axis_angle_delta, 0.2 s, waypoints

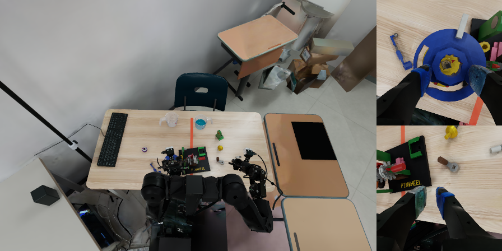R 215 -237 210, 57 33 -75, 0 -91 -41, 10. L 223 119 160, 53 16 -83, 29 -96 0, 43. Camera -172 31 1268, 50 0 -87, 3 -100 2

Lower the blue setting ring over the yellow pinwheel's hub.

right position: 0.1 0.0 0.0; rotation: -0.93 -0.32 0.20 0.2; gripper: 1.0
left position: 0.0 0.0 -0.6; rotation: 0.31 0.43 -0.85 0.2; gripper: 0.0
